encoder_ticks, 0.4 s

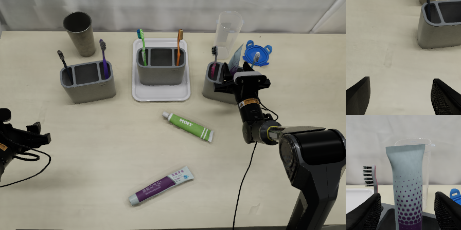R joints 7 120 -49 1 -58 3, 510 -218 146, 98 16 -13, 15 -99 -6, 55. L joints 7 58 -28 -7 20 7, 271 328 196, 71 7 -70, 10 -100 1, 61. Camera 0 -8 879, 43 -3 -90, 2 -100 5
2130,3414,1485,2055,1385,2080,55,2128,2703,1732,1969,2281,2133,61

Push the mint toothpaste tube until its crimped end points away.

2092,3102,1661,2056,1663,2064,56,1908,2897,1542,2008,2414,2047,72
